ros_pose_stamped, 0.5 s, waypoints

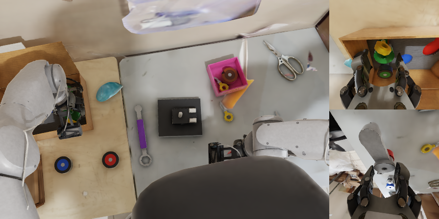R 233 -215 92, -7 6 -100, 98 -17 -8, 57. L 470 303 56, -12 -1 -99, -3 100 -1, 68. Camera 183 36 1088, 23 -4 -97, -16 -99 0
right_pose: {position: {x: 0.2327, y: -0.2151, z: 0.0920}, orientation: {x: -0.765, y: -0.642, z: 0.010, w: 0.046}}
right_gripper: {position: 0.0566}
left_pose: {position: {x: 0.4699, y: 0.3030, z: 0.0556}, orientation: {x: 0.016, y: -0.998, z: 0.006, w: 0.061}}
left_gripper: {position: 0.0678}

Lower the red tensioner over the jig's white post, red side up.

right_pose: {position: {x: 0.2739, y: -0.1736, z: 0.1227}, orientation: {x: -0.748, y: -0.632, z: -0.098, w: 0.176}}
right_gripper: {position: 0.0157}
left_pose: {position: {x: 0.4689, y: 0.2998, z: 0.1132}, orientation: {x: 0.043, y: -0.997, z: 0.014, w: 0.058}}
left_gripper: {position: 0.0862}
